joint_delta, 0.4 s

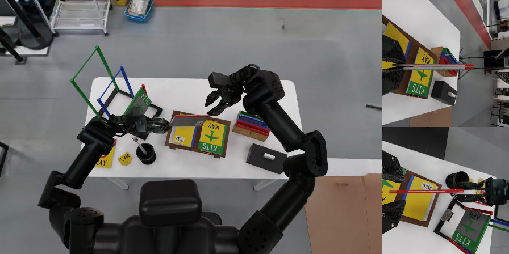R joints -83 -46 63 -92 -20 37 88, 501 -126 362, -10 52 -85, 98 18 0, 29. L joints -28 41 -27 -109 25 33 -55, 471 41 235, 17 -88 -44, -98 -19 0, 3. Camera 35 -48 1315, 37 -1 -93, 2 -100 2

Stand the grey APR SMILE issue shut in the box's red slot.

R527506503489498496470501 L499501500499500501499497
